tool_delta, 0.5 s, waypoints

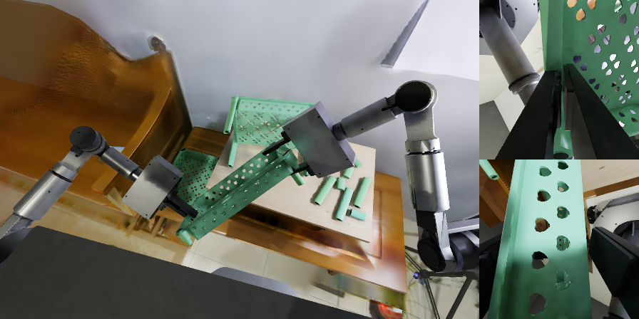R 85 480 312, -65 76 8, 58 56 -59, 62. L -139 580 213, 78 44 -45, 63 -52 58, 3. Base. Head 14 57. Camera 1003, -2 83 55, 100 2 0

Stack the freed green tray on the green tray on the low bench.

R530499423500500490505 L500500500500500500497 B500500500
